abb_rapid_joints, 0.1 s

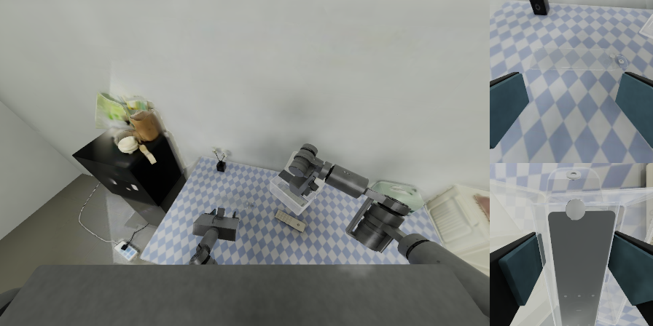R joints 150 -94 24 58 36 -99 11, 504 -271 133, 16 -24 -96, -64 71 -29, 54. L joints -68 -115 143 -90 66 58 -46, 399 90 87, 75 -12 -65, -15 -99 0, 80. Torso joints 12. Base. Camera 72 -3 764, 68 0 -73, 0 -100 -1
T_ROB_R: MoveAbsJ [150.3,-93.8,23.5,57.9,35.8,-99.2,11.2], vmax, fine, tool0;
T_ROB_R: g_MoveTo 54.4;
T_ROB_L: MoveAbsJ [-68.3,-115.1,143.1,-90.5,65.7,57.6,-46.2], vmax, fine, tool0;
T_ROB_L: g_MoveTo 80.4;
Set_torso [12.3];
Set_base [0.0,0.0,0.0];

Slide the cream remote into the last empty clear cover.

T_ROB_R: MoveAbsJ [151.7,-96.1,22.2,52.0,37.2,-98.7,8.8], vmax, fine, tool0;
T_ROB_R: g_MoveTo 43.5;
T_ROB_L: MoveAbsJ [-75.6,-115.0,141.4,-82.9,62.9,57.3,-51.8], vmax, fine, tool0;
T_ROB_L: g_MoveTo 81.5;
Set_base [0.0,0.1,0.0];
